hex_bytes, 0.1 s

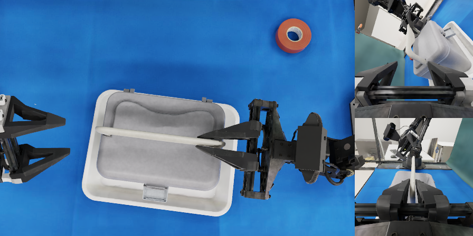R 59 582 83, -99 3 12, 12 -8 99, 10. L -176 575 90, 98 16 10, -8 84 -53, 64. Camera 792, 2 98 21, 100 -2 0

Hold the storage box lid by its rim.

83D8507FD8147F48D0F477FD7FC801800800800000
